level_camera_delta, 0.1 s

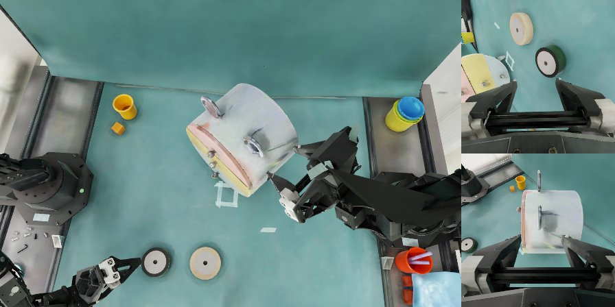R 104 564 199, -57 56 60, 72 -1 69, 66. L -237 774 21, 65 67 36, -59 75 -31, 64. Camera 873, 0 93 37, 100 0 0

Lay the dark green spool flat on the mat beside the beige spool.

R500497500500500501501 L494469501498500499502
